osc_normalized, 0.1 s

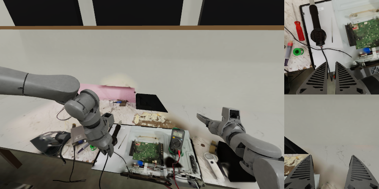R 529 -356 203, 91 -19 -38, -21 -98 0, 119. L 394 191 86, 13 -5 -99, -35 -94 0, 24. Base. Camera 45 23 627, 87 -1 -50, -1 -100 0

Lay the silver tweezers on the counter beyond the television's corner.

[0.000, 0.000, 0.000, 0.000, 0.000, 0.000, -0.98, 0.000, 0.000, 0.000, 0.000, 0.000, 0.000, 0.60, 0.030, -0.010, 0.004]
